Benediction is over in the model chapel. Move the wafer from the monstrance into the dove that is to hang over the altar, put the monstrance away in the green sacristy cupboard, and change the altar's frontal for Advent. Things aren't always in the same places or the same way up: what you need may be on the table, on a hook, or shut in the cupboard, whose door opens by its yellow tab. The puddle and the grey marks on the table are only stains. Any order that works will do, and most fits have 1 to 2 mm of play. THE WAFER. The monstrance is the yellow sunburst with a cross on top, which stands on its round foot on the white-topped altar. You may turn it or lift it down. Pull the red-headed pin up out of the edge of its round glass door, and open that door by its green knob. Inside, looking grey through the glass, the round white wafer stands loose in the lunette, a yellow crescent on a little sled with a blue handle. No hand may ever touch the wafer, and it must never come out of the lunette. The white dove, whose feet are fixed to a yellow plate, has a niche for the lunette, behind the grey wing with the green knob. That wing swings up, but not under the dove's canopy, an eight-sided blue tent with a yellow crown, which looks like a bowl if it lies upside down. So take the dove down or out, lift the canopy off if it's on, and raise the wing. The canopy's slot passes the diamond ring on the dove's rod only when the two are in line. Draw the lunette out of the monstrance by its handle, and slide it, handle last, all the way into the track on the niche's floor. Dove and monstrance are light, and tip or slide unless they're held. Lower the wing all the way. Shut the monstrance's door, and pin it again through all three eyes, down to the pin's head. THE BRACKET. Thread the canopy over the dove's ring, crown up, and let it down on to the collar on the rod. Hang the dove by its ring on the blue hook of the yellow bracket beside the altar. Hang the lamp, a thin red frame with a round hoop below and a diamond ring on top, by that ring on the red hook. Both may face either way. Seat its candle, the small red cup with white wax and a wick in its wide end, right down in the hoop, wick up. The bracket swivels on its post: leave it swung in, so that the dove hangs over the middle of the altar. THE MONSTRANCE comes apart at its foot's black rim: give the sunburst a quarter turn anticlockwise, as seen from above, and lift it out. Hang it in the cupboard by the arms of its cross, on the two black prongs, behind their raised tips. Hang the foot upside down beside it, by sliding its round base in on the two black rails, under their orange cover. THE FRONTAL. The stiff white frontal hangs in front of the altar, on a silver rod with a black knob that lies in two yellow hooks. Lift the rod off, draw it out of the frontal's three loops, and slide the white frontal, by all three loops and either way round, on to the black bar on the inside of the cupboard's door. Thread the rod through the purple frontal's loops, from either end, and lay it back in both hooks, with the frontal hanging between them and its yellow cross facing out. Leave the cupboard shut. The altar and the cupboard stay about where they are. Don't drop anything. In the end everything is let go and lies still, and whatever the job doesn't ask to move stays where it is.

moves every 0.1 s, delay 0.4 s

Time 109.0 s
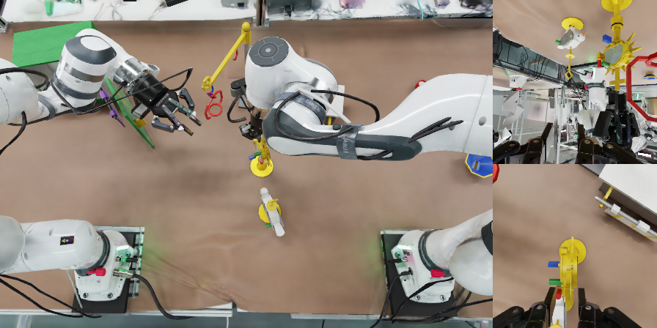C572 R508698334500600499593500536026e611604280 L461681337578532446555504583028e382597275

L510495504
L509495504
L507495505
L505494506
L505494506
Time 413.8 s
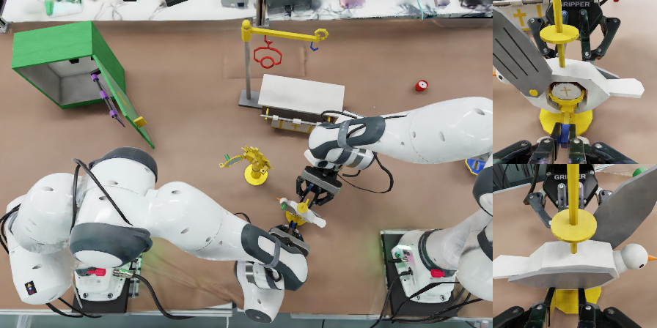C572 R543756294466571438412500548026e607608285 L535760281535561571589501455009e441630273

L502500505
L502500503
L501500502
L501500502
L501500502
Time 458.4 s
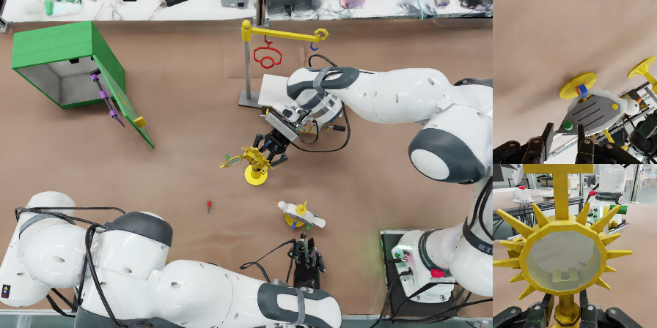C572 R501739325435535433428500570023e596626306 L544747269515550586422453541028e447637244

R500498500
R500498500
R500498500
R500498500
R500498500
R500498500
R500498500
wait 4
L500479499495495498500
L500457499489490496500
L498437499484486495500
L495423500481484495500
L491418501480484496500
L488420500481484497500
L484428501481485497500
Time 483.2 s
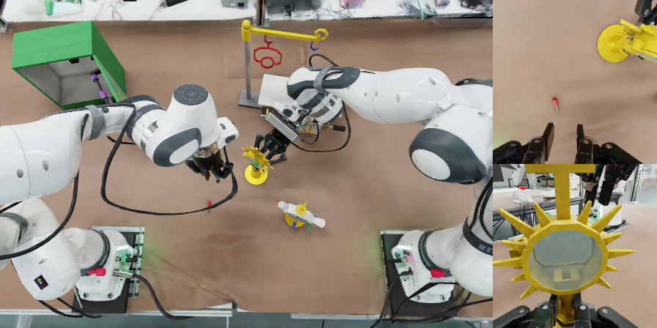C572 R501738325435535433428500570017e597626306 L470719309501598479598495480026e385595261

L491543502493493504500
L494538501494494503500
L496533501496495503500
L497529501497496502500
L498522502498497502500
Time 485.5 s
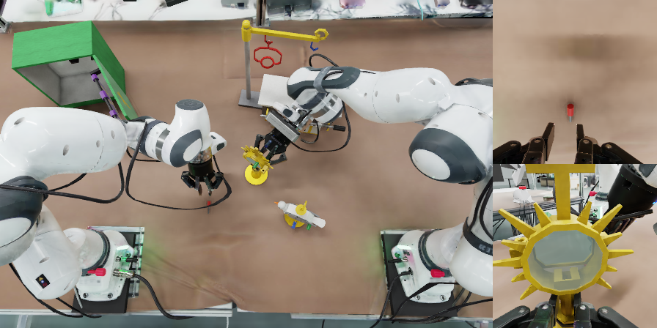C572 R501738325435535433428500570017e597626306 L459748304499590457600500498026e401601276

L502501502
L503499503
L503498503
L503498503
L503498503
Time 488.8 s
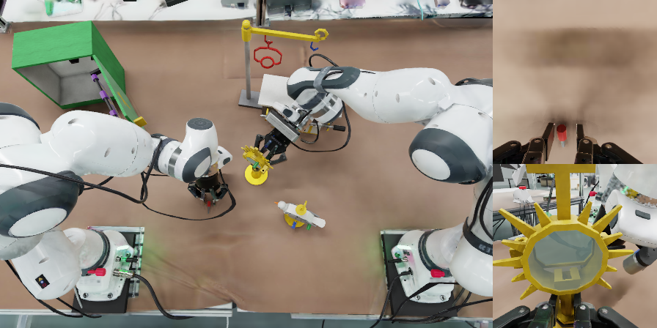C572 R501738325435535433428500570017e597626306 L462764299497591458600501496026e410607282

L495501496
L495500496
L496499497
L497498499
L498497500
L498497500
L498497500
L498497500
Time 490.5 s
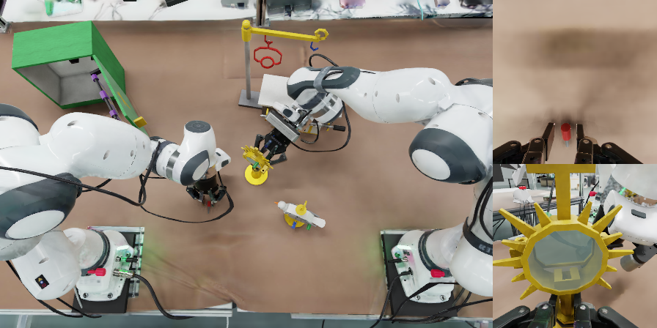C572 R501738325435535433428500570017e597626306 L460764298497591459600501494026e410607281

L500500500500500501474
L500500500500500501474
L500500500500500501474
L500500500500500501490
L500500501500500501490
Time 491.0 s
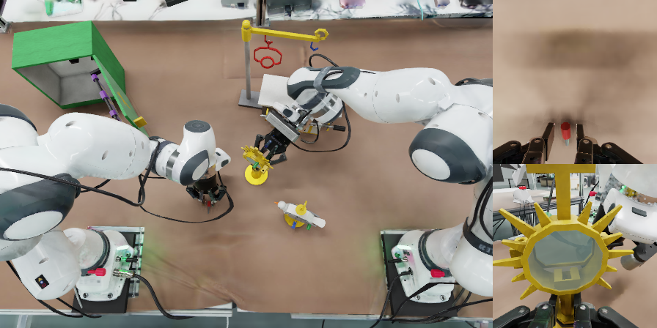C572 R501738325435535433428500570017e597626306 L460764298497591459600501494026e410606281

L500500501500500501490
hold
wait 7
L500489500
L500477500501500501490
L502461499506499500490
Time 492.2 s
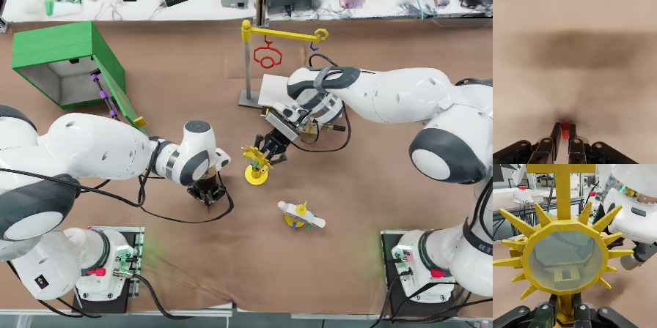C572 R501738325435535433428500570017e597626306 L460764298497591460600501494010e410606281

L503448499511499500490
L502437496517498500490
L498431493521498500490
L500432492525498500490
L502435493527498500490
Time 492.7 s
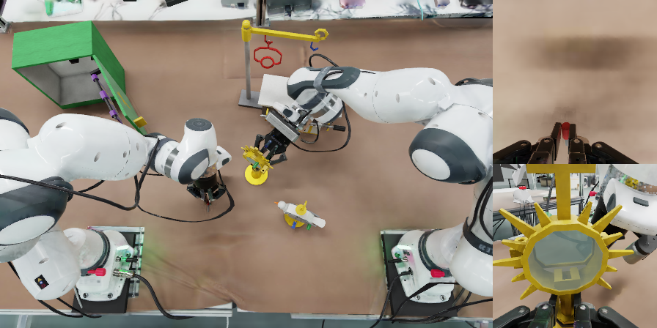C572 R501738325435535433428500570017e597626306 L461759299496592462600503495010e406604278

L507444495526497499490
L510452497524497499490
L513461500522498500490
L515468502521498501490
L519471504522498502490
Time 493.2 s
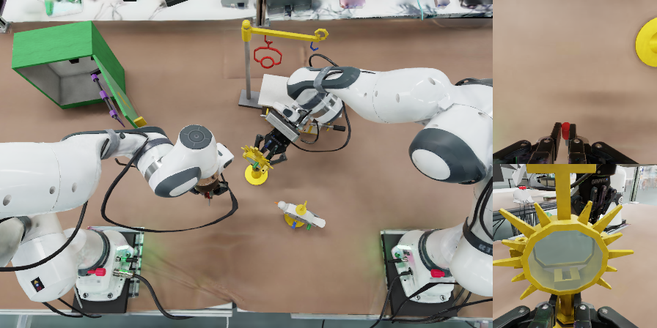C572 R501738325435535433428500570017e597626306 L464738300494599487600506498010e389596262

L524471507522498502490
L529469509522498502490
L533468511522498502490
L534471511522498502490
L536474511522498502490
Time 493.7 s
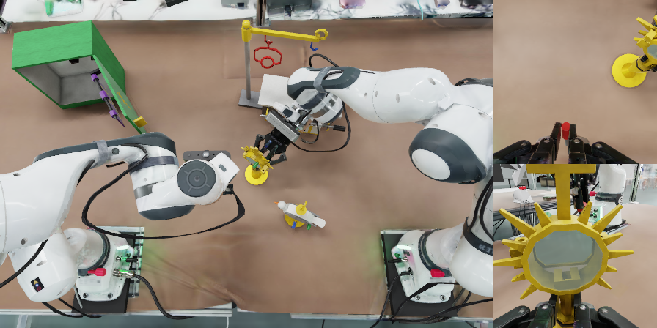C572 R501738325435535433428500570017e597626306 L469722300494598518600505504010e377595251

L537481509520498502490
L538486509518498502490
L538491508516498503490
L538494509515498503490
L537498508514498503490
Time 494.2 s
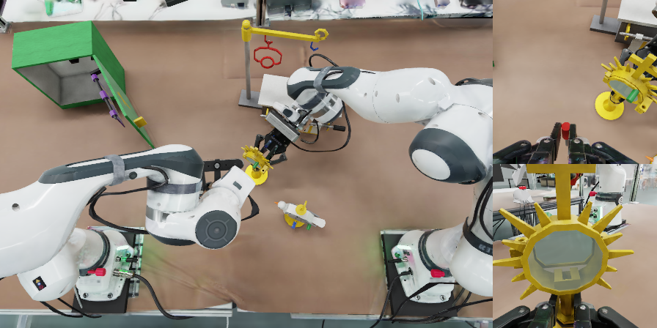C572 R501738325435535433428500570017e597626306 L479708304492586551600504509010e380596248

L536501508512498503490
L534504507511498503490
L533505506510498502490
L532507505510499502490
L531508504509499502490
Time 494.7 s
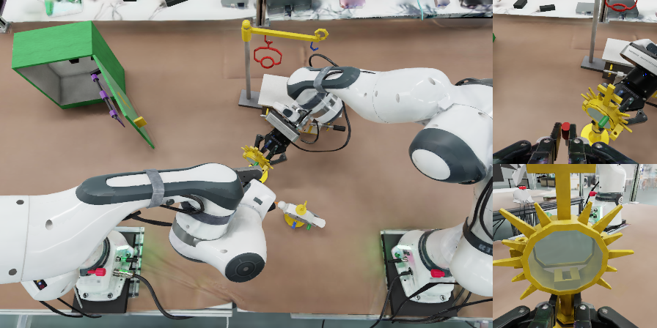C572 R501738325435535433428500570017e597626306 L488701308490571569599502512010e389596252

L529510503508499503490
L528511502508499503490
L528513502507499503490
L527515502507499502490
L525521502506499502490
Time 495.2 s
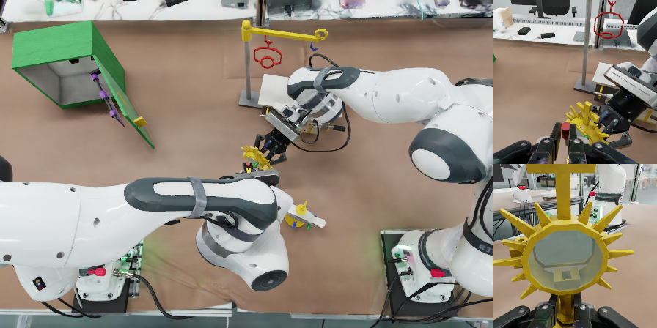C572 R501738325435535433428500570017e597626306 L497699313487557581599500515010e401599259

L521524502504499503490e537523522
L517524500502499503490e531520519
L513525498
L510523496
L507521495497500502490
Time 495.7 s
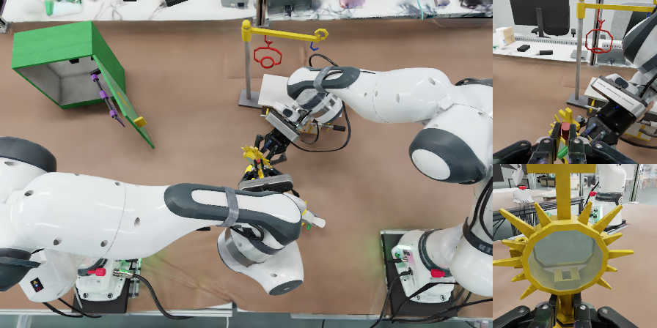C572 R501738325435535433428500570017e597626306 L504700317486544589599498517010e413604265

L506519495497500502490
L506519495497500502490
L506520495497500502490
L505519495497500502490
L505517495497500502490
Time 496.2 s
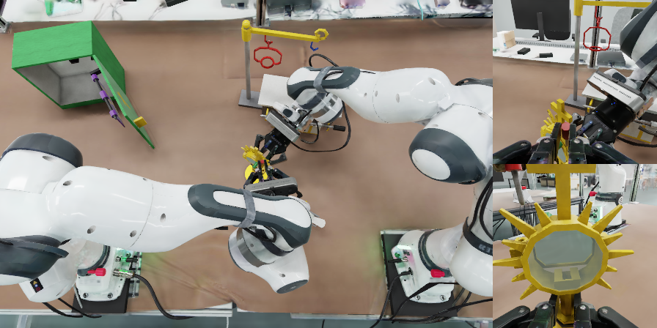C572 R501738325435535433428500570017e597626306 L507705318485541590598498518010e419608268

L505514495497501502490
L506512495497501502490
L505511495497501502490
L505511494497500502490
L505511494497500502490
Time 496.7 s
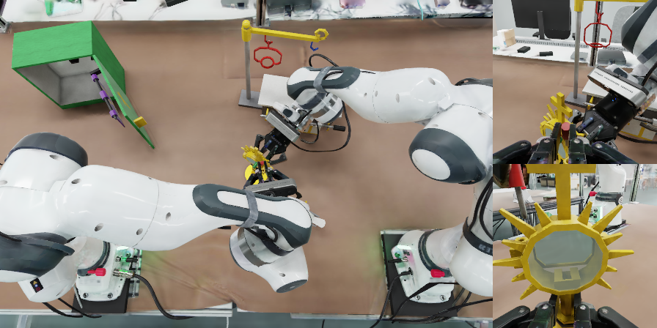C572 R501738325435535433428500570017e597626306 L507708318484541590598498518010e420609269

L505511494497500502490
L505511494497500502490
L505511494497500502490
L504510495497500502490
L503508497498500502490
L501505499
L500502501
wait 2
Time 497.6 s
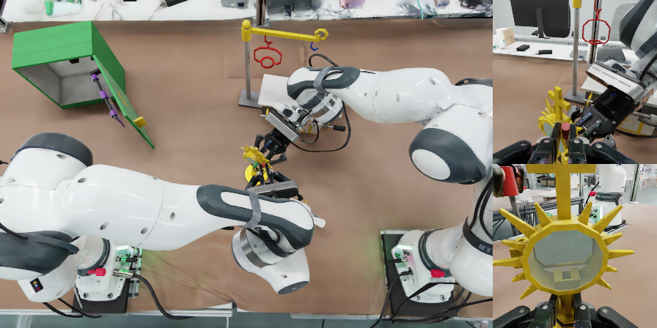C572 R501738325435535433428500570017e597626306 L508710316485542589598499518010e421610270

hold
hold
hold
hold
hold
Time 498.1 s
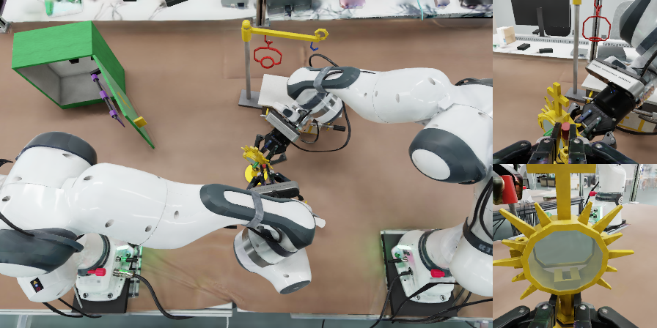C572 R501738325435535433428500570017e597626306 L508711316484543589598499518010e422611271

L500502499501500499490
L499504499502500497490
L499506499503500495490
L498508499504500493490
L497508498503500494490
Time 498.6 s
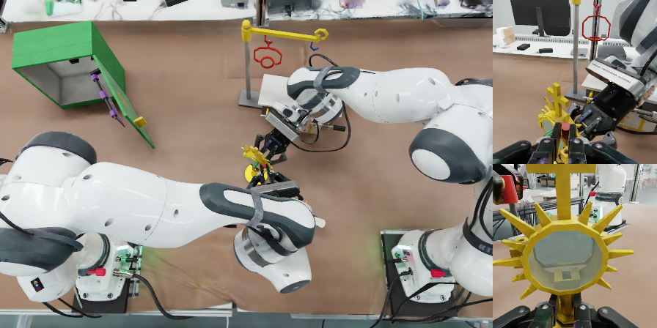C572 R501738325435535433428500570017e597626306 L508711316484543589598500518010e422611271

L496507498503500495490
L497505498502500497490
L497503498502500497490
L497503498502500497490
L497502498502500497490
L497503498
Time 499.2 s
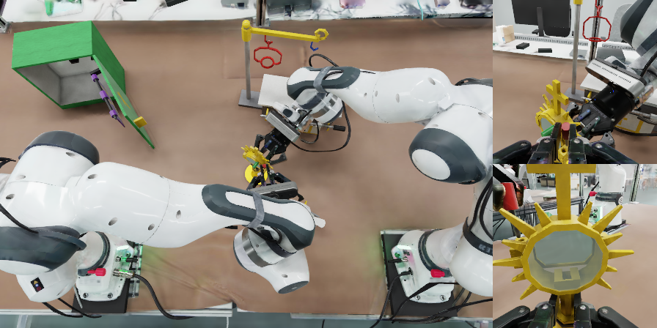C572 R501738325435535433428500570017e597626306 L508712317485542590598496518010e423611271

L497503498
L497503498
L497503498
L497503498
L497502498
L498501499
hold
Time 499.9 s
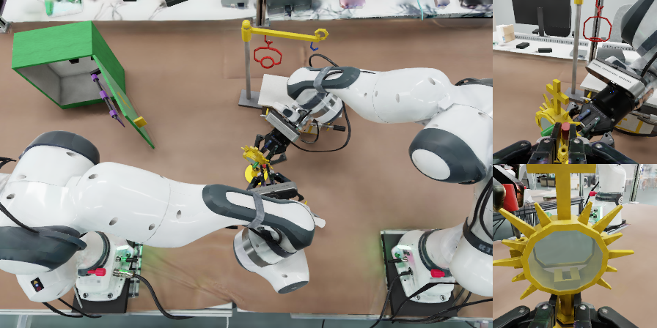C572 R501738325435535433428500570017e597626306 L508712317485542590598495518010e423611271

hold
L499499502
L499499502
L499499501
hold
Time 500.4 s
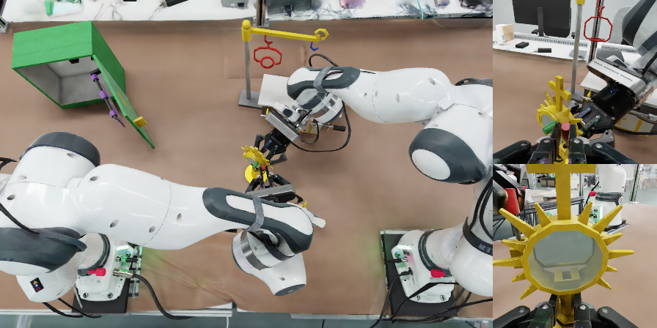C572 R501738325435535433428500570017e597626306 L508713316486541590598493518010e423611271

hold
hold
L499499501
L499499501
hold
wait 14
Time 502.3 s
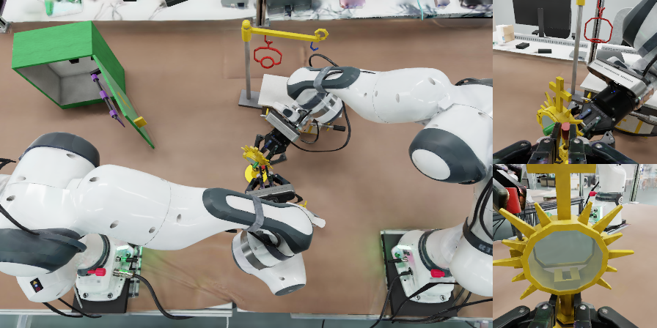C572 R501738325435535433428500570017e597626306 L508713316486540590598493518010e423611271

L501501501495500502490
L501500501490500504490
L500499502486499506490
L499497503484498507490
L500497503487498505490
L502498501491499504490
L502501498494499503490
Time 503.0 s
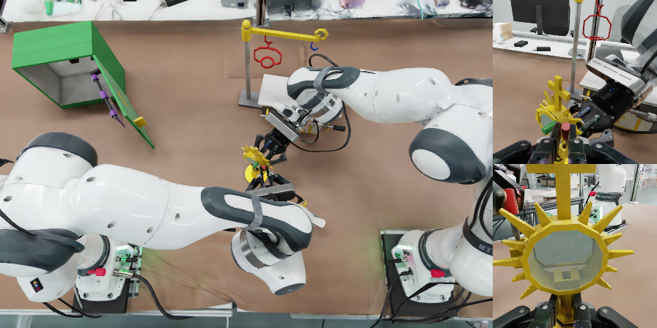C572 R501738325435535433428500570017e597626306 L508713316487542590598494517010e423611271

L502503495495499503490
L502504494496499502490
L502504495496499502490
L502504496496499502490
L502504496496498502490
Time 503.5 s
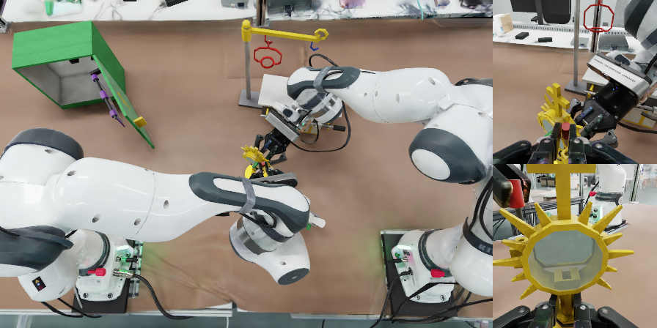C572 R501738325435535433428500570017e597626306 L507711318485550585598500518010e419608271

L501504496496498502490
L501503496496498502490
L501503496496498502490
L502503497496499502490
L502503497496499502490
L502503497496499502490
L501503497496498502490
L501503497496498502490
L502502498497499502490
L503502498497499502490
L503502498497499502490
L503502498497499502490
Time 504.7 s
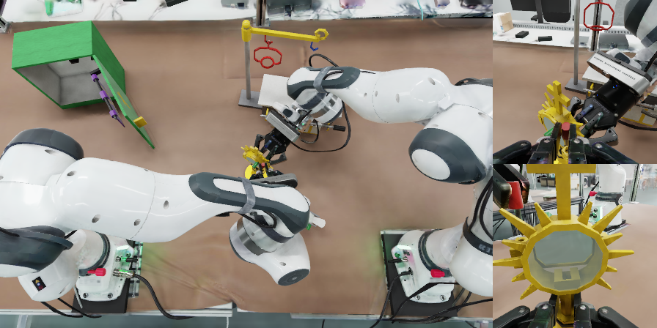C572 R501738325435535433428500570017e597626306 L507712317485551584598500518010e419608271

L503502498497499502490
L503502498497499502490
L503502498497498501490
L502502499497498501490
L502502499
L502502499
L502503499
L502503499
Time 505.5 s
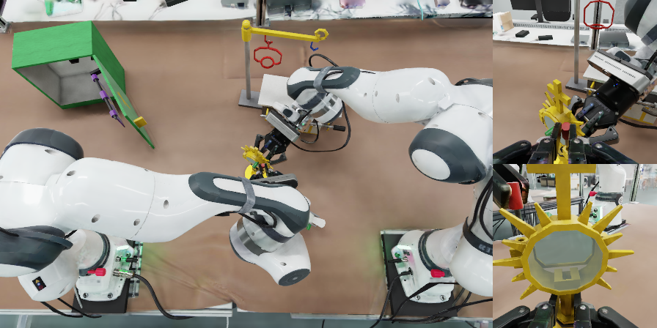C572 R501738325435535433428500570017e597626306 L507712317484552584598501518010e419608271

L502503499
L502503499
L502503499
L502502499
L502503500
L501503500
L500502500
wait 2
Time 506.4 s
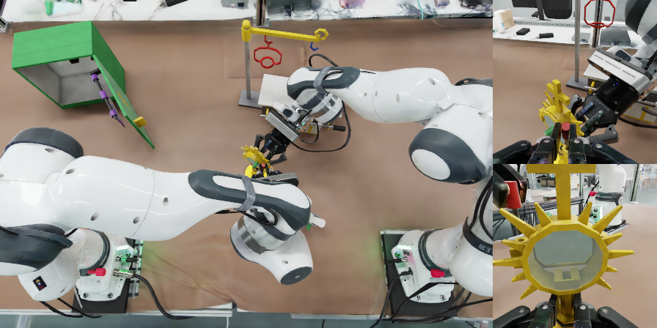C572 R501738325435535433428500570017e597626306 L508712317484553583598501519010e419609271

hold
hold
hold
hold
hold
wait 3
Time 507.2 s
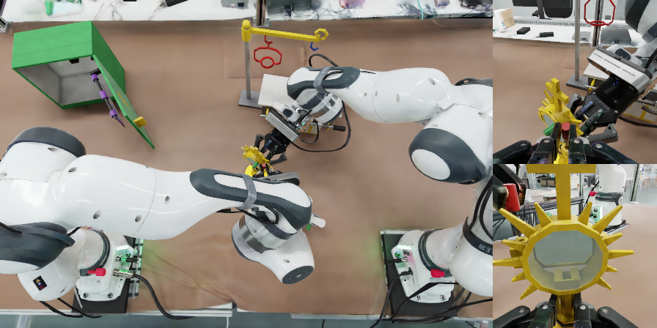C572 R501738325435535433428500570017e597626306 L508712317483554583598502519010e419609272

hold
L500501500
L499503500
L499505500
L499506500
L499507500
L500507500
L500505500
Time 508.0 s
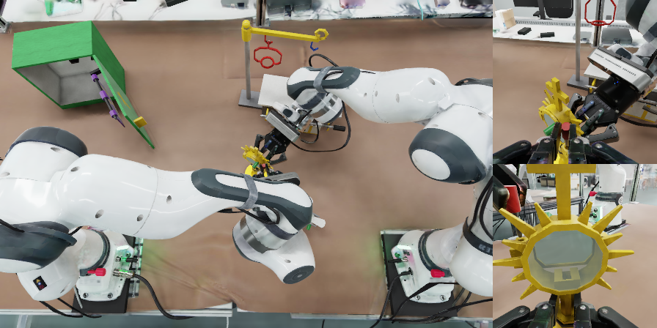C572 R501738325435535433428500570017e597626306 L508712317482554583598502520010e420609272

L500503500
L500503501
L500502501
L500502501
L500502501
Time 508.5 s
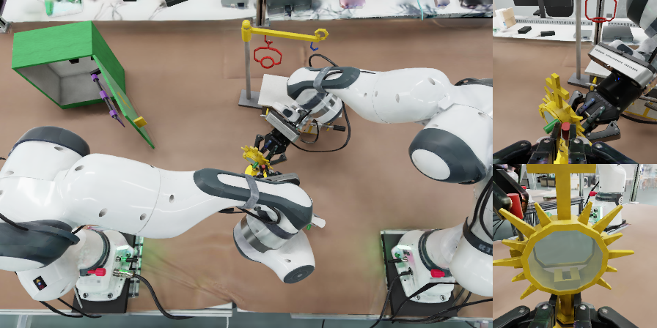C572 R501738324435535433428500570017e597626306 L508714317482554582598503520010e420610273

L500502501
L500502501
L500502501
L500502501
L500502501
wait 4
L500498500
L500498500
hold
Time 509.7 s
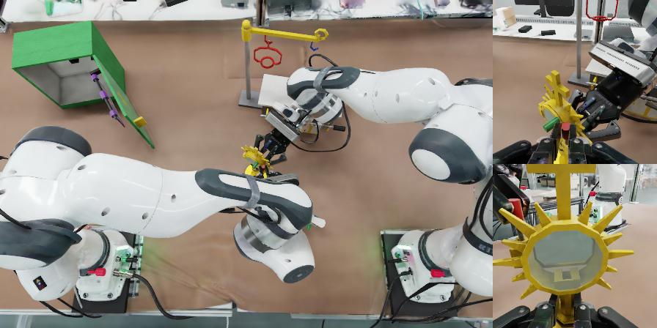C572 R501738325435535433428500570017e597626306 L507715317482554582598502520010e421610273

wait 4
L499500500
L499502500
L500504501
L500506501
L500508501
L500510500
L500511501
L500513501
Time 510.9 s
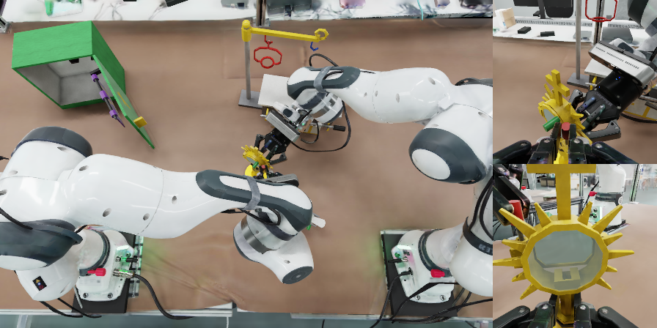C572 R501738325435535433428500570017e597626306 L508715317482553583598502520010e421610273

L500512501
L500510501
L500508501
L500507501
L500507501
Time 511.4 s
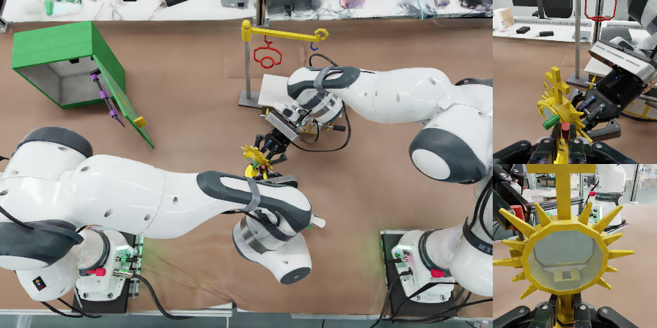C572 R501738325435535433428500570017e597626306 L507717317483553583598501519010e421611273

L500506501
L500506501
L500506501
L500504501
L500503501
L500502501
L500502501
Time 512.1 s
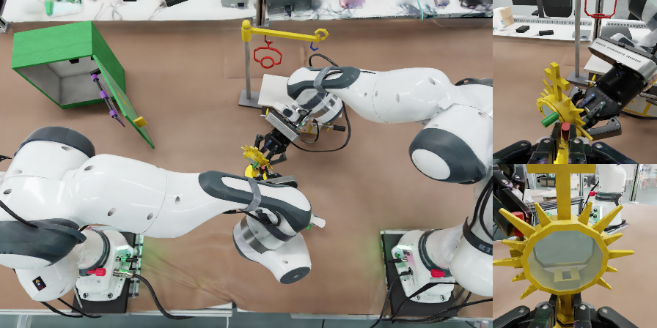C572 R501738325435535433428500570017e597626306 L507718317483553583598501519010e422611273

L500502501
L500502501
L500502501
hold
hold
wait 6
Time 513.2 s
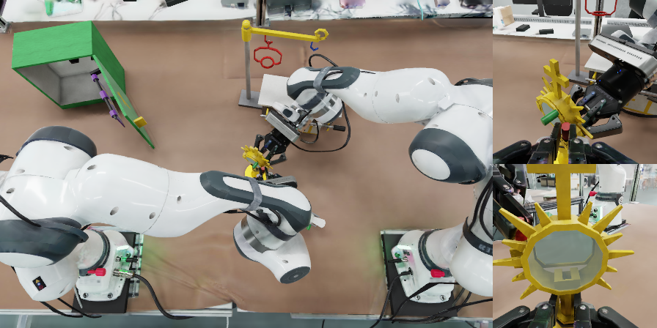C572 R501738325435535433428500570017e596626306 L507719317483553583598502519010e422611273

L500499501500499501514
L500499500500500501510
L500498500500500501510
L501498499
L502497497
L502497497
L502497497
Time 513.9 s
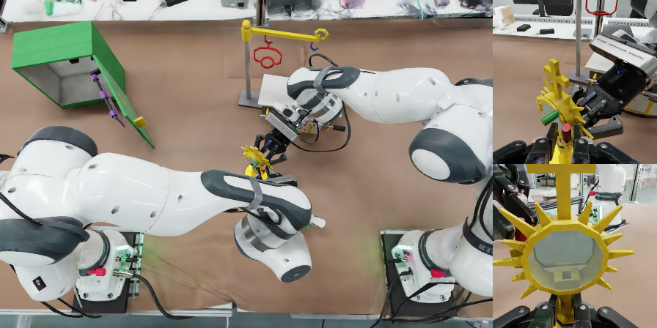C572 R501739325435535433428500570017e597626306 L507719317482553583598502520019e423612274

L502497497
L502497497
L502497497
L501498497
L501498497
L501496494
L502495492
L503493488
L503491485
L504487478
L504483472
L503486476
L501489483
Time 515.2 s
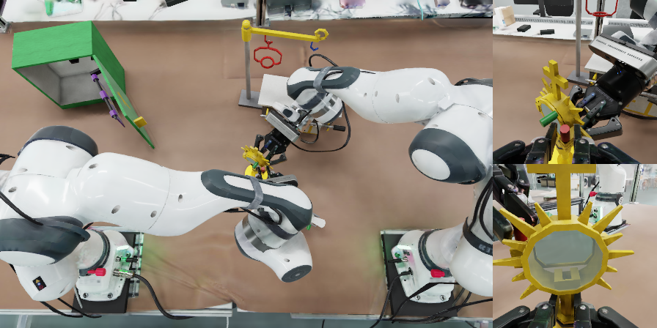C572 R501738324435535433428500570017e596626306 L508719317482553583598502520020e423612274

L498494491
L496496495
L496497496
L496497496
L496497496
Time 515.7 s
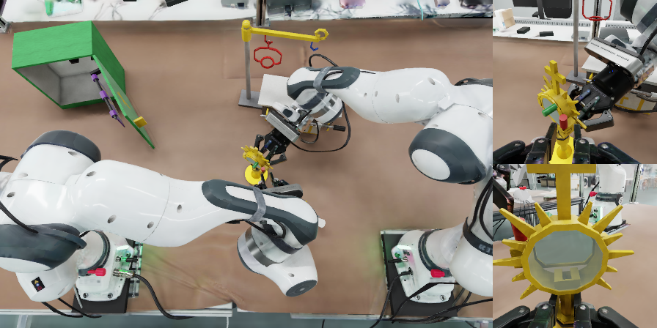C572 R501738324435535433428500570017e596626306 L510715311483552583598501519020e423612272

L496497496
L496497496
L497496497
L498495497
L499495498
L499496498
L499498499
L499499498
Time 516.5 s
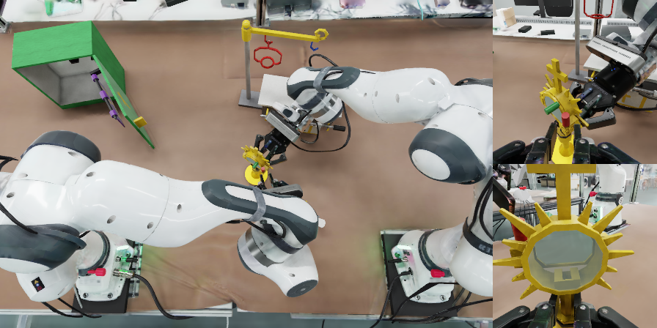C572 R501738324435535433428500570017e596626306 L509715310482553583598503519020e423612272

L499499498
L499499498
L499499499
L499499499
L499499499
L499499499
L499499499
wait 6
L501492487
L504484474
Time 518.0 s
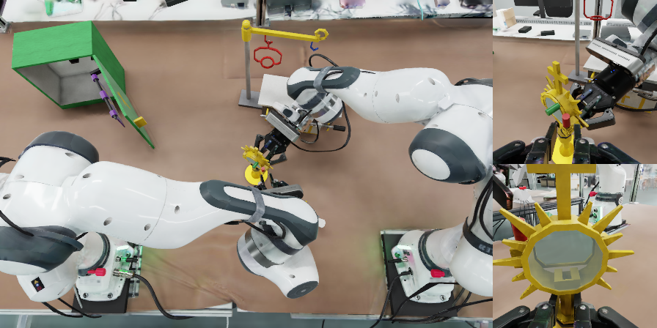C572 R501738325435535433428500570017e597626306 L509714310482553583598503519020e423611271

L506472468501500500526
L509462467501500499526
L509452479500500499526
L508446490499500499513
L506460500
L504476504
L503492504
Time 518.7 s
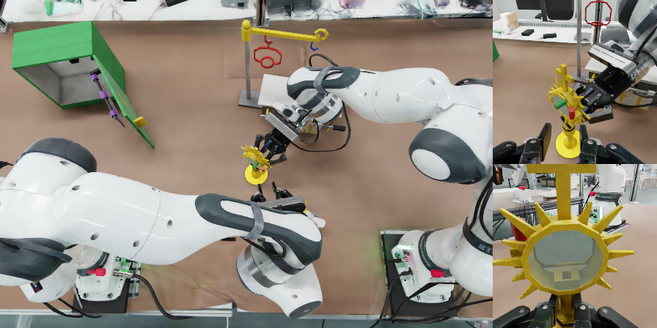C572 R501738325435535433428500570017e597626306 L510707301482552583598503519039e421609267

L503503504
L503506504
L503506504
L503506504
L504506504
